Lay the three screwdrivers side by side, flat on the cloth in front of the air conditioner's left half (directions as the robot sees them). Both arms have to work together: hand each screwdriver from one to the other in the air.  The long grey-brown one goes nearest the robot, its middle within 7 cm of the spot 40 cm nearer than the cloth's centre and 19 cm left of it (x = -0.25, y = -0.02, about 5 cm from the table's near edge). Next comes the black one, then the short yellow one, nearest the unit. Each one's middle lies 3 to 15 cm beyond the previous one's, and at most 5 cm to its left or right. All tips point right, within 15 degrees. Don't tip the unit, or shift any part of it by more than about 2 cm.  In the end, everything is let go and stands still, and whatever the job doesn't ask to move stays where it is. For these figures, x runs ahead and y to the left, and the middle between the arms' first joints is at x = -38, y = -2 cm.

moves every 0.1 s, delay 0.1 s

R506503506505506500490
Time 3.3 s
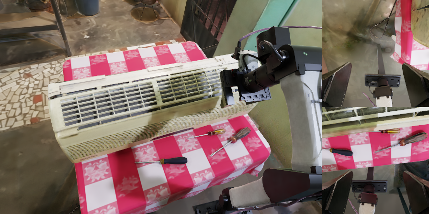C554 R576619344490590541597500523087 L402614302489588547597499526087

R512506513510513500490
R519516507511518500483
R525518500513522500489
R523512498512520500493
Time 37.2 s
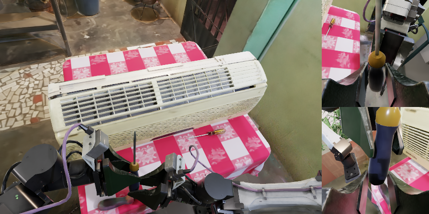C554 R497637281402491515512524596032 L503622287598503521521464409029

R500500500500500500521
R501502500
R501503500
R501503500
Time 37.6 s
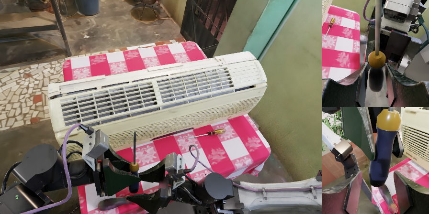C554 R497636281402490515512524596054 L503622287598503521521464409029

R501503500
R507517502499502493500 L494510495499502504490
R514531503498503487500 L488522490498504509490
R516535503498503485500 L487525488497505511490
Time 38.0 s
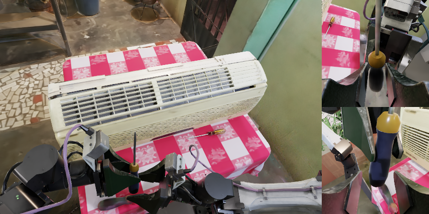C554 R498636281401491515512524596054 L503624286598505520521464409029

R525528507496506488500 L482528493498503515490
R533524510494510490500 L479528498499501519490
R534518514491514491500 L480528501499502523490
R530521517488516490500 L484523501500504525490
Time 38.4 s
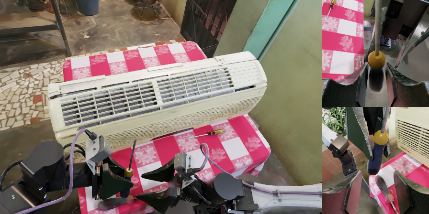C554 R505635282402493520517525595054 L498633286596520519525465410029

R521529522485518485491 L488524503500505527490
R517531525484520483491 L487531503499504529490
R518521527483521486489 L485534502498504530490
R520519529483521488494 L485533500498504530490
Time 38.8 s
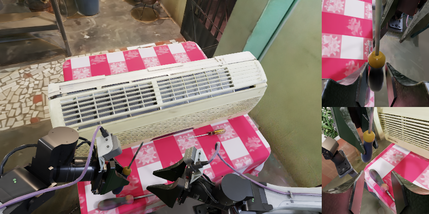C554 R511638287406504534533533588045 L496640289589542516530472409029

R522521529482521488494 L485532500498505530490
R523523530482521489500 L485531501498505530490
R525524529481520490500 L484530501498505530490
R526524529481520491500 L484529501498505530490
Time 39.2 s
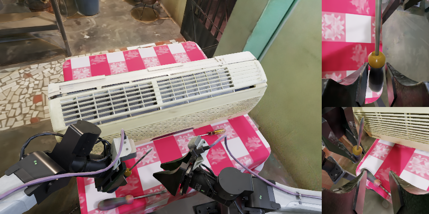C554 R517640296415517549552542575038 L494649291575565511532479408029

R528524529481520492500 L483528500498505530490
R527523525480518493500 L483528500498505530490
R527523524480518494500 L483527500497504530490
R527523523480517496500 L484527500497504530490
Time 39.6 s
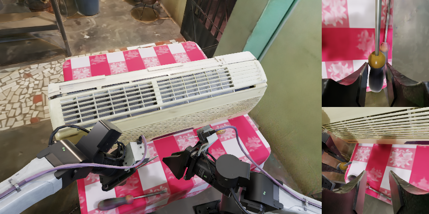C554 R526644308430530565570548553038 L492659293556582507532486406029

R528523522480517497500 L484526500496504530490
R529522522480517498500 L484526500496504530490
R529520521481517500500 L483525500496504530490
R529519521482517501500 L483525499496504529490
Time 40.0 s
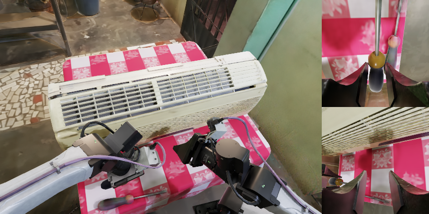C554 R536648318448542574581552527038 L492668295534594503530492405029

R519515511486511502500 L483516497497503523490
R518514511487511503500 L485517498498503522490
R520513514487513504500 L487519501498504522490
R519512513489512504500 L490516501498504519490
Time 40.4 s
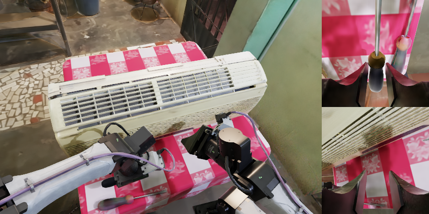C554 R544652325460550577583555507038 L492676297517598503529498404029

R521513514488513504500 L487522497496503518490
R523513515488514505500 L485524494496503517490
R520511513489513505500 L486520494496502515490
R522513514489514505500 L487517494497502512490
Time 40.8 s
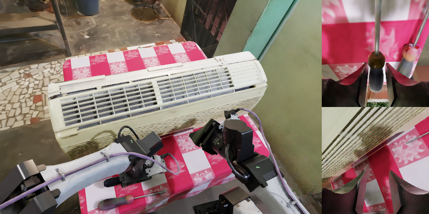C554 R553656332473557578582556487038 L492684297506600500526499404029

R523513514490515506500 L488512495498502509490
R521510513491514505500 L489508495498501508490
R524511514491516505500 L486509492497501508490
R525510516491517506500 L484509489495501509490
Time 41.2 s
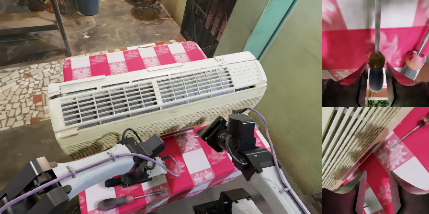C554 R561661336485565575577555468038 L493688298504600501526500403029

R523509514493515506500 L483508489495501509490
R524511514493516506500 L484506489495501509490
R525513515493517507500 L484505489495501509490
R521507514495515507500 L484505489495501509490
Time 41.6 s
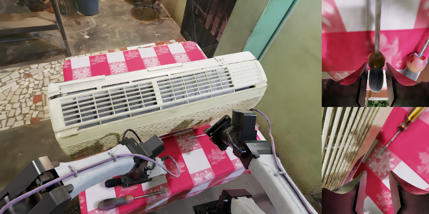C554 R570666340496573568569551449038 L493689298504600501526500403029

R523509516494516507500 L484505489495501509490
R526511516494518508500 L484505489495501509490
R520509513495515507500 L484503489496501509490
R521512511495516507500 L486500490496501508490
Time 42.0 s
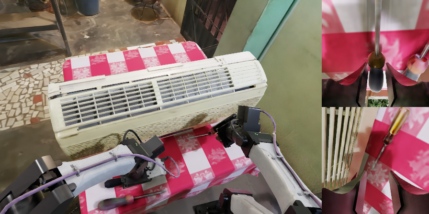C554 R579670344505578562557549434038 L492690298502600500526500403029

R520511511495516507500 L488499491497501506490
R521511511495516506500 L491499493497501504490
R520511509495515506500 L495499496
R517510507496513506500 L497499498
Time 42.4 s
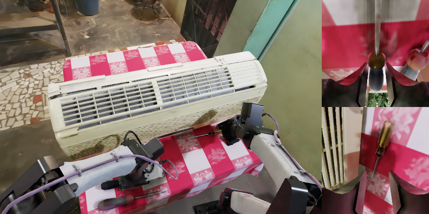C554 R585674347509582556545547424038 L489690296496600498525499403029

R516510506496513505500
R513509505496511505500
R510508504496510504500
R509506503497508503500
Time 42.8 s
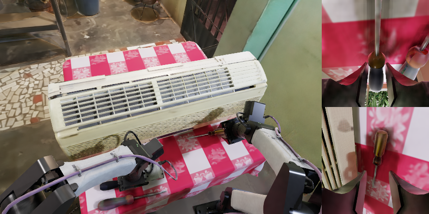C554 R589677349511585552536545418038 L488690295495600497525498403029

R509507501497508503500
R509508500497508503500
R510509501496508503500
R510508501496507503500
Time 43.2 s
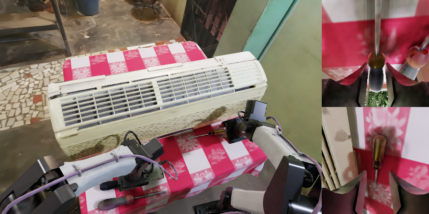C554 R591678350512586550531544416038 L488690295495600497524498403029

R508506501497506502500
R505505499498505501500
R502504498498504501500
R502504498498504501500
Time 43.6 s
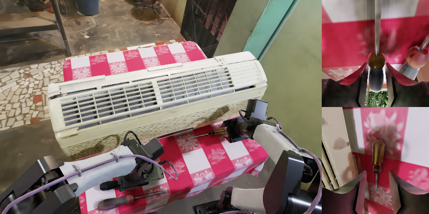C554 R593678351513586549528544415038 L488690295495600497524498403029

R502504498498503501500
R502505497498503501500
R502504497498503501500
R502504498498502501500
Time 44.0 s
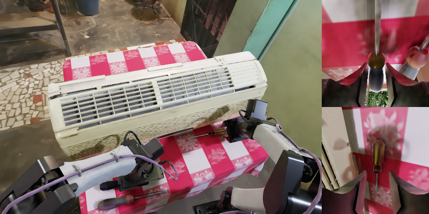C554 R593679351513587548527544414038 L488690295495600497524498403029

R502503498
R502502498
R501500498
hold
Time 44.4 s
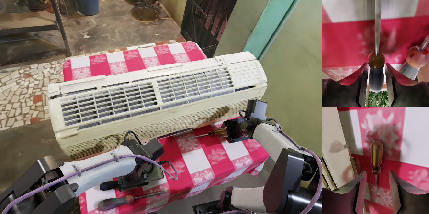C554 R593680351513587547525543413038 L488690295495600497524498403029

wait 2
R502506506501501499500 L502502498
R503512513503501499500 L504505495501499499490
R503511513503501499500 L503505495
R502514513503501499500 L503505495
R500514512 L503504497
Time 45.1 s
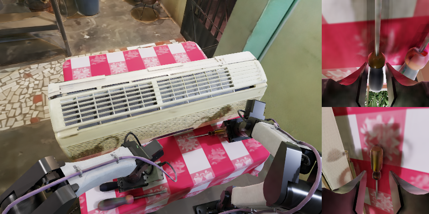C554 R594682353514587547524543413038 L488691294495600496524498403029

R499517510 L503503498
R498515506 L503503498
R497513504501499500500 L503502498
R496514502 L503501498
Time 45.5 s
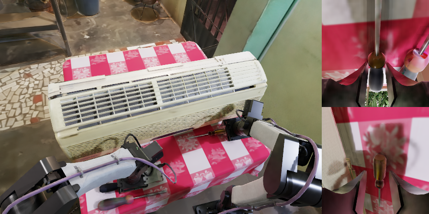C554 R596685356515586548523544413038 L488692294495600497524498403029

R495517500 L503501498
R494517499499499501500 L503500499501499499490
R494514498 L503500499
R493514496 L503500499501499499514
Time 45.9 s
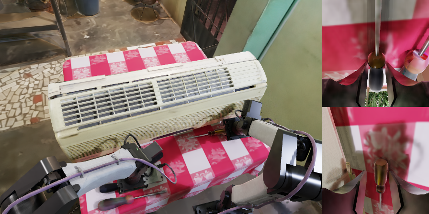C554 R596687357515586548523544413038 L488692294495600497524498403029

R492515495498498500500 L503500499501499499505
R492514495498498500500 L502500499
R492513494498498501500 L501499500
R493511494 L501498501
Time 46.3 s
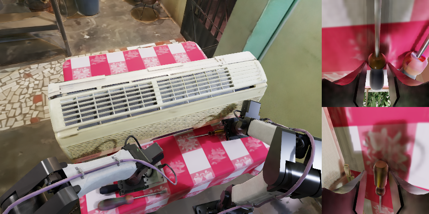C554 R596689358515587548523544413038 L488693293495600497525498403034

R493510494 L501498501
R493510494 L501498501
R493510494 L501498501
R494509495 L501498501
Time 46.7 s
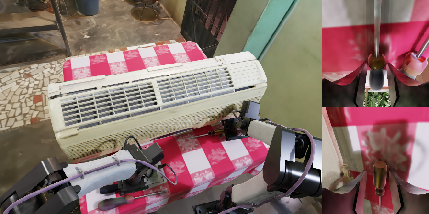C554 R595689357515587547523543413038 L488693293495600497525498403034

R496505497 L501498501
R496504497 L501498501
R497504496 L501498501
R497504496 L501498501
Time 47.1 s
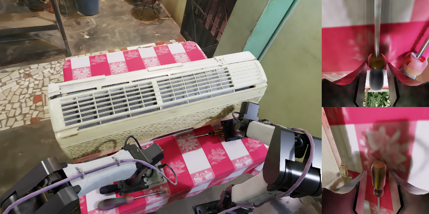C554 R595690357515586548524544413038 L488693293495600497525498403034

R497504496 L501498501
R497504496 L501498501
R497504496
R497504496
R497504496
R497504496
R497504495498499501463 L495492497498500503500
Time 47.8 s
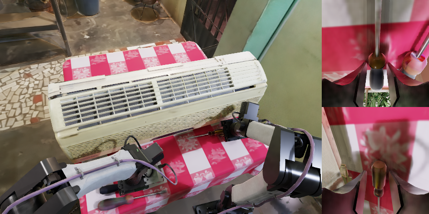C554 R595690357515586548524544414038 L489693293496600497525499403034

R497505494498499501463 L491485493496501505500
R499503496499499500477 L499474499500502500500
R499503496498499500477 L510466507504503495500
R498503496498499500477 L512470509505503494500
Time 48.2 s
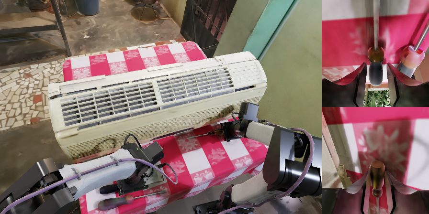C554 R595691357515587548523544413024 L488689293496600498525499403034

R499502496 L512472505507505491504
R499502496 L509475498508507491500
R494501484493498502490 L507477494510509489510
R489500472488496505490 L508480493512509487508
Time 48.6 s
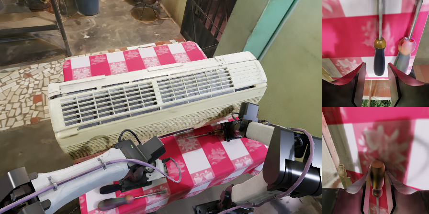C554 R595691357515587548523544413024 L492678295507600507522505403039

R483486468489494507490 L508485495512509487511
R479474465489492509490 L509488497511509487507
R481471472492492508490 L510492501509507490500
R478463481498490510490 L511492501509507491500
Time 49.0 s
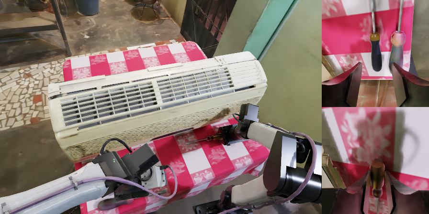C554 R591690348509592539524536410024 L493672291520597516516513402051

R475458486502489511490 L511492501509507491500
R474456488504488511490 L510492499509506491500
R469457486504487513490 L509490500510506490500
R465461483503486515490 L511489500511506489500
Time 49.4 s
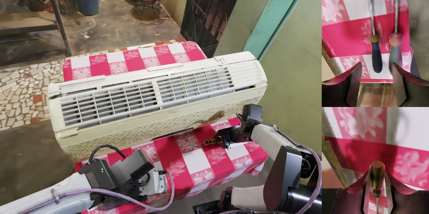C554 R584683342497593536528536411024 L494668289529593521513518403051

R466465483502487514490 L510490501510506490500
R464466480502486515490 L511488501511507489500
R462465478502486516490 L512487502511507488500
R465467480502487515490 L511489501511506489500
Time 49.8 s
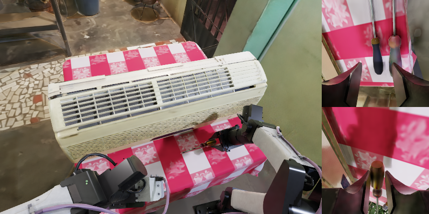C554 R575678336481592534533538413024 L494665287539588527510525404051

R464467478502487516490 L513487501511506489500
R462467476501487517490 L513487501511506488500
R465469478501488516490 L512488502511506489500
R463469476501488517490 L512486502511506488500
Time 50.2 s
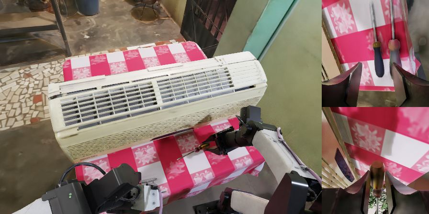C554 R566673329466589530537542417024 L495661285549581532508532406051

R461469474500488518490 L514484501512507488500
R464470476500490516490 L514485501511506489500
R462470474500489517490 L515484500512506488500
R460471473499489519490 L515483501512506487500
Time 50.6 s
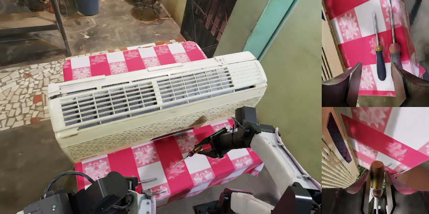C554 R556668324452584525541546421024 L496658283558574535506539408051

R465474476499491518490 L513485502511505488500
R464472476498492518490 L514482502512505487500
R462470476498491519490 L515480501513506486500
R465471478498492518490 L514482501512506487500
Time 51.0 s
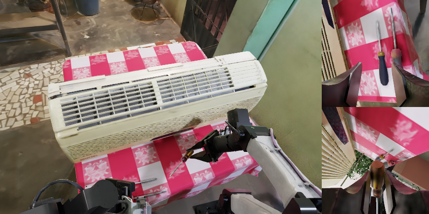C554 R546664317440578517544550426024 L497655281566565537506545411051

R464470478498492519490 L514479502512506486500
R463469478498492520490 L516478502513506486500
R464469481500492519490 L515479500512506486500
R463467481501491520490 L516477499512506486500
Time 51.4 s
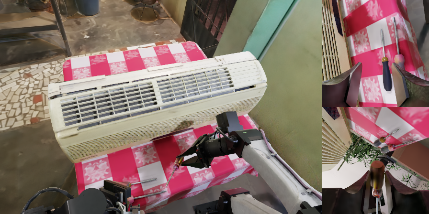C554 R536660309430571506546552428024 L498651280574555539506552415051

R462466481501490520490 L515476499513506485500
R464467482501490520490 L515476499512506485500
R465467480501490520490 L514476499512506485500
R465467478501489520490 L515473498513507484500
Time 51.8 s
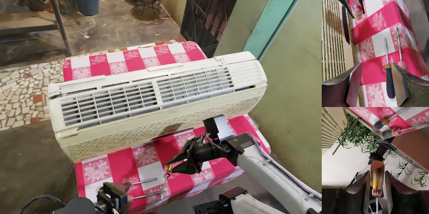C554 R526657301422562495548556433024 L499648279580544540508559419051

R467467477501489519490 L515474497512507485500
R470468479500489518490 L515475496512508486500
R474470482500491517490 L514477496510507487500
R478472483500491515490 L513479495509507488500
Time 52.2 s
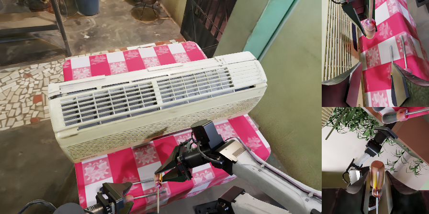C554 R517655293417554484550559437024 L500645278585533540511564424051

R481474485499492514490 L512481495508506489500
R484475489499493513490 L511482496508506490500
R488478492500495511490 L510484496507505491500
R490480493500496510490 L509486497506505492500
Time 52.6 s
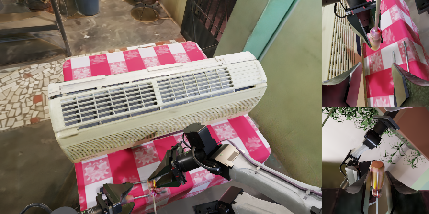C554 R512653288415548477551561440024 L501643277588526539512567427051

R491480493500496509490 L509486497505504493500
R491481493500495509490 L508487497505504493500
R491482493500495509490 L508488497505504493500
R492483492500495509490 L507490497504504494500
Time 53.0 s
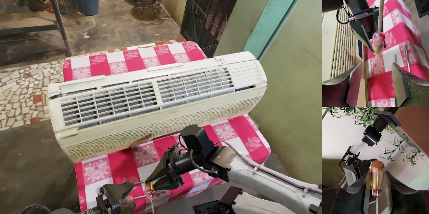C554 R510652286415546474551562440024 L502642276590523538513569428051

R493482493500495508490 L505490498503503495500
R495481496500496508490 L504492499502502496500
R496481498501497508490 L502496500
R497480499501497508490
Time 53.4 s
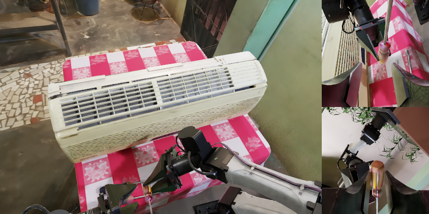C554 R509653284415545472552561441024 L504639276592517536514570430051

R497481499501497508490 L499503500
R497481498501497507490 L499504501
R497483499501498506490 L499504501
R498486500502499505490 L499502501
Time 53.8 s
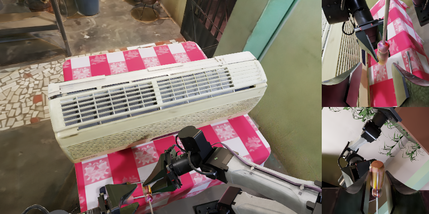C554 R508651283414542470551562441024 L504639276592516535514570430051

R498488501502499504490 L499502501
R498489502502500503490 L499502501
R498492502502500502490 L499502500
R499494502 L500502500
